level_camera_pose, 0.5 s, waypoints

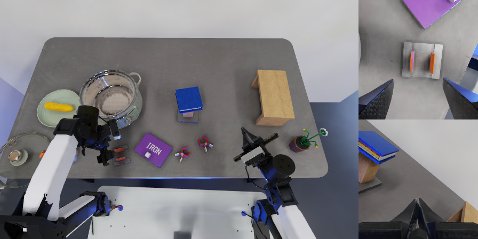R 231 676 265, -36 15 92, 76 -52 39, 0. L -259 743 220, 15 99 8, 35 3 -94, 57. Camera 855, 0 91 41, 100 0 0
R558669316464515592576448539000 L435686305515599508535503406057

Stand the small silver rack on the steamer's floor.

R572665311491524597599489512000 L436692304516599505532500405058
